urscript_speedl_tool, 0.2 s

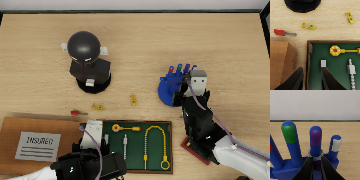R 170 705 353, 0 23 97, 100 -1 1, 11. L -115 760 171, 1 71 71, 100 1 -2, 25. Camera 871, 1 92 40, 100 -1 0

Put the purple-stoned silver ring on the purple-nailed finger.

speedl(in_tool([-0.003, 0.007, 0.001, -0.01, 0.01, -0.02]), a=5) # right
rq_move(193) # right
speedl(in_tool([0.000, 0.000, 0.000, 0.00, 0.00, 0.00]), a=5) # left
rq_move(187) # left
